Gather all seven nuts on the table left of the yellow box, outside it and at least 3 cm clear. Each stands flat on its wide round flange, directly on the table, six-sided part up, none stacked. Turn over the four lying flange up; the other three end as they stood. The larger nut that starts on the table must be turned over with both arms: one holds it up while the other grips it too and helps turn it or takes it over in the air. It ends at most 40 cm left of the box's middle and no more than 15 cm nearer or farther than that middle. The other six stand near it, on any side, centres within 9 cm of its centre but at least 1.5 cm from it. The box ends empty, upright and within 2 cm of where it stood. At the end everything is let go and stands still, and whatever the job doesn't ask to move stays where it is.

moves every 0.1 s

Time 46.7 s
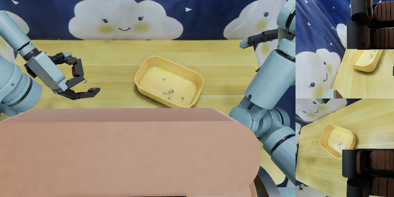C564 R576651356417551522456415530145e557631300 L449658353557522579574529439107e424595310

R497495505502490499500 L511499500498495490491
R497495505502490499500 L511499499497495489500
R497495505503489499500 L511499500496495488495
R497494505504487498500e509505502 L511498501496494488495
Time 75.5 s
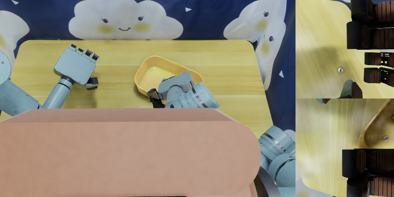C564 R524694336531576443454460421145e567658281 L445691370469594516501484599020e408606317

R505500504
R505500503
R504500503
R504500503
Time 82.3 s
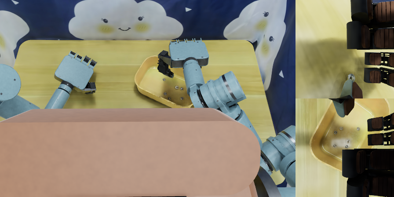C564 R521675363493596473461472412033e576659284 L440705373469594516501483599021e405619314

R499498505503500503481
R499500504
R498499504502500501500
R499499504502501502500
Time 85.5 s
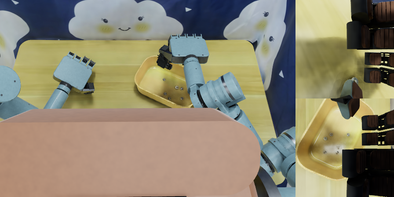C564 R519674369484597481461476411020e577660284 L438707374469594516501483599021e404621314

L498501500
L498501500
L498502500
L498502500
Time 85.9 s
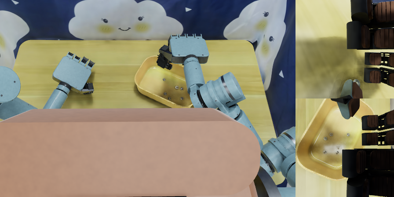C564 R519674369484597481461476411020e577660284 L438707374469594516501483599021e404621314

L498502501499501500500
L499502500
L498501500
L499501500
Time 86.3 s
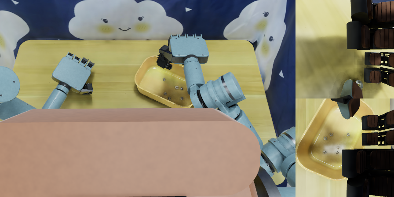C564 R519674369484597481461476411020e577660284 L437708374469594515502485599021e403621314

L500502501
L500502500
L500502500
L500502500
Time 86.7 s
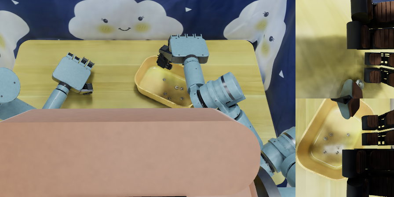C564 R519674369484597481461476411020e577660284 L437708374470594515502484599020e403622313

L500502500
L500500500
L500500500
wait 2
L500501500500500500496
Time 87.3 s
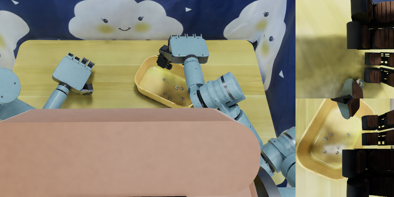C564 R519674369484597481461476411020e577660284 L437709374470594515502484599020e403622313

L500502500
hold
L500502500
L500503500
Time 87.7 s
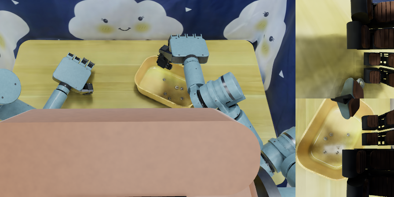C564 R519674369484597481461476411020e577660284 L437709374470594516502484599017e403623313

L500502500
hold
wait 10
L500501499500500500492
L500502499500500500492
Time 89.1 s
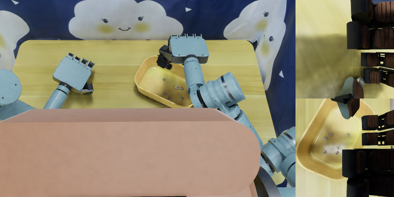C564 R519674369484597481461476411020e577660284 L437709375470594516502484599012e403623313

hold
hold
L500500500
L499498500
L499496499
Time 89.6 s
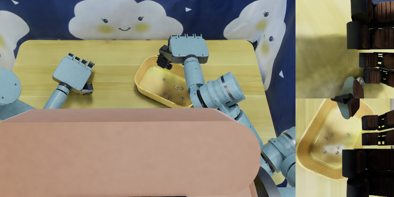C564 R519674369484597481461476411020e577660284 L437709374470594516502484599009e403623313

L500495499
L501494500
L500493501
L500496501
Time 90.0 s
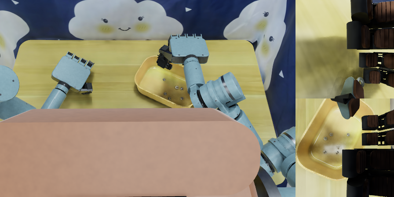C564 R519674369484597481461476411020e577660284 L437707374470594515502485599009e403620314

hold
hold
hold
R498496501499501504500 L500495500
R495493501497502508500 L501489500
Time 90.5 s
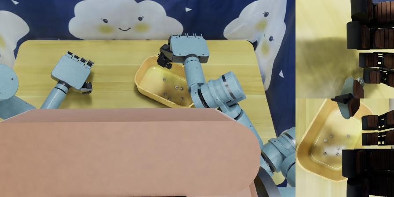C564 R519673369480596479461473412020e577659284 L437705374470594515502485599009e403619314

R496493500496502506500 L502486500500500499500
R497494500497502505500 L503486500501500498500
R496494501498502505500 L504486500501500497500
R497496500498501503500 L503490500
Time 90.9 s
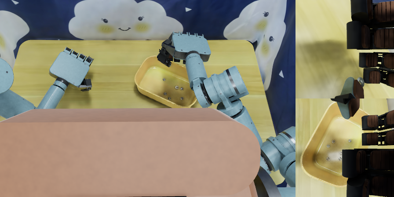C564 R518671369473593476461466414020e575659284 L438700374472595516502484599009e403615316

R498496500498501504500 L503491500501501497500
R498495500497501505500 L506489499501501495500
R497495500497502504500 L507489499501500495500
R497496500498502503500 L505491500501500496500
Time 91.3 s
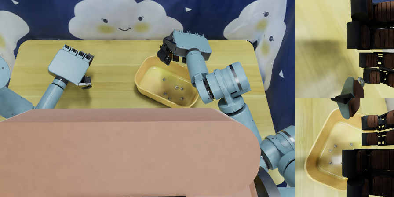C564 R517669369466590472461460417020e574657285 L441695373479596518501482598009e402613316

R497496500498501504500 L505492499501501496500
R497494501497501506500 L508490499502501494500
R497494501497502505500 L508490499502500494500
R497494500497502505500 L507490499502500494500
